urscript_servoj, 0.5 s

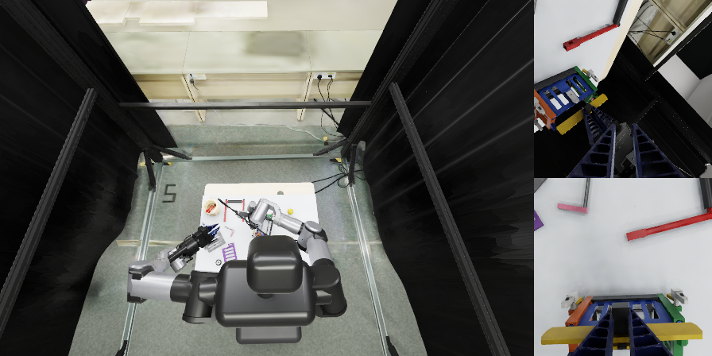R joints -57 -12 55 -75 -47 79 -103, 348 69 128, 4 26 -97, 98 -22 -1, 16. L joints -13 79 -72 -90 44 -46 -54, 311 272 190, 67 -63 -38, 69 34 64, 19. Camera 40 -1 1440, 42 -1 -91, -2 -100 1
servoj([-1.0013, -0.2037, 0.9628, -1.3127, -0.8188, 1.3835, -1.7994]) # right
rq_move(216) # right
servoj([-0.2354, 1.3842, -1.2482, -1.5786, 0.7727, -0.7958, -0.9407]) # left
rq_move(207) # left

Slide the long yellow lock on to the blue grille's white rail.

servoj([-1.0146, -0.2007, 1.0043, -1.2607, -0.8330, 1.3320, -1.8036]) # right
rq_move(255) # right
